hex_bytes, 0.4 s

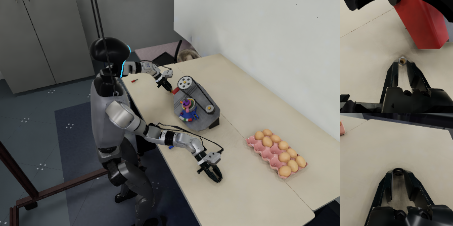R 198 848 530, 61 49 -62, -71 0 -70, 21. L 2 841 1135, 66 73 -17, -24 -1 -97, 17. Camera 863, 0 67 74, 100 0 0

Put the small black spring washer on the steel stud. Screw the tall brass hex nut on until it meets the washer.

85B7F97C37FD7FF7FBFFF83E8037B27FF8017F8FFF
